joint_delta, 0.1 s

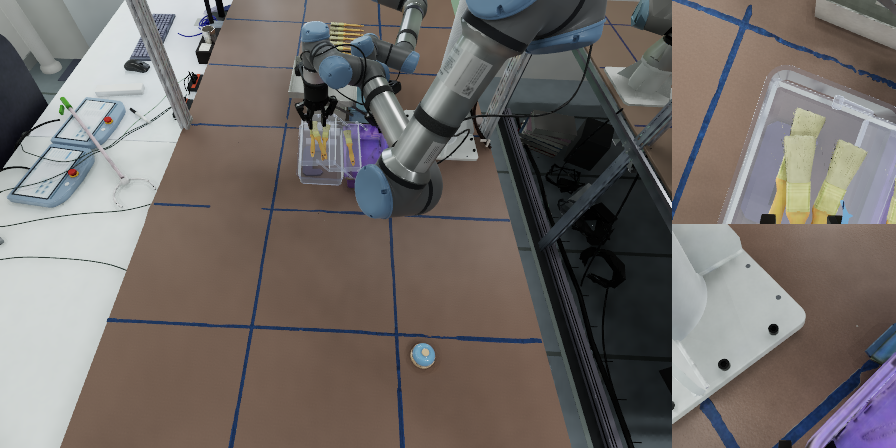R joints 18 -49 89 -73 123 -58, 215 41 58, -33 28 -90, 64 77 0, 22. L joints -38 -129 -103 -78 -114 7, 457 153 166, 0 0 -100, -94 -35 0, 38. Camera 380 1118 1009, 0 -56 -83, -100 -3 2

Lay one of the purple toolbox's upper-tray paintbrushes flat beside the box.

R500500500500500500478 L503497513490501499499
